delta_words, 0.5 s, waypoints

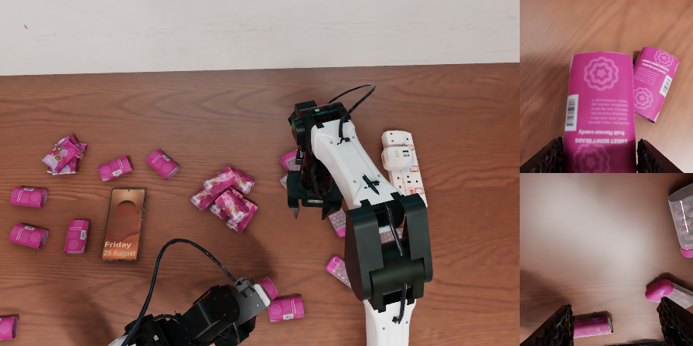R 104 832 294, -3 96 -29, 100 2 -4, 54. L -23 844 115, 53 76 38, 55 3 -83, 42. Camera 920, 0 91 42, 100 0 0

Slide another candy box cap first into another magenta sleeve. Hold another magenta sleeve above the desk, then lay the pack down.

R right 64 down 26 away 28 tipaway 4 ccw 25 open 1 L right 58 down 17 near 54 cw 28 tipleft 1 close 5
